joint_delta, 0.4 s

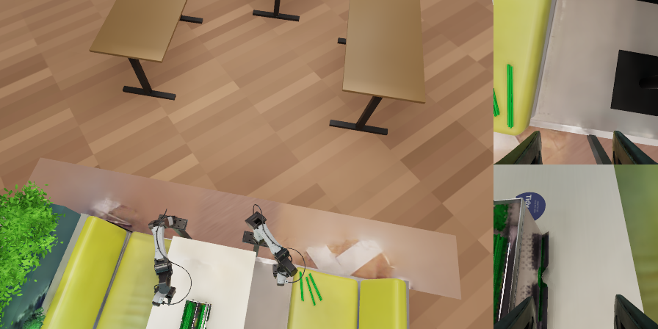R joints 24 108 108 -43 16 19, 495 -143 543, 75 3 -66, -2 -100 -6, 53. L joints 49 73 54 -50 19 35, 227 485 410, 47 4 -88, 17 -99 4, 49. Camera 407 311 2421, -41 -8 -91, -19 98 0

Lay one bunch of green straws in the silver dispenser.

R387307375345408409512 L647723440772576645492
